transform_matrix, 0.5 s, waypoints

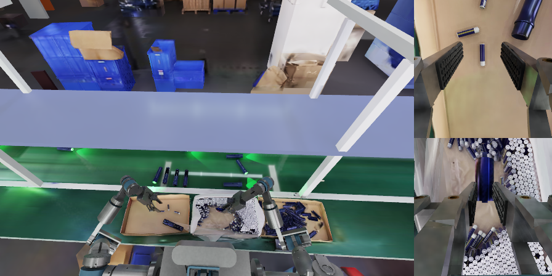R 408 -88 130, 6 42 -91, 99 -13 0, 20. L 426 332 87, 1 -30 -95, -100 1 -2, 48. Camera -58 -16 1302, 67 4 -74, 4 -100 -1
right matrix: 0.115 0.992 0.055 0.408 0.899 -0.127 0.419 -0.088 0.422 0.002 -0.906 0.130; gripper: 0.020
left matrix: -0.011 -1.000 0.013 0.426 -0.954 0.007 -0.299 0.332 0.299 -0.015 -0.954 0.087; gripper: 0.048

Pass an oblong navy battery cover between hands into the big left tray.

right matrix: 0.115 0.992 0.058 0.409 0.899 -0.129 0.420 -0.088 0.424 0.004 -0.906 0.130; gripper: 0.000
left matrix: -0.027 -0.998 -0.052 0.437 -0.914 0.045 -0.404 0.151 0.406 0.036 -0.913 0.105; gripper: 0.050
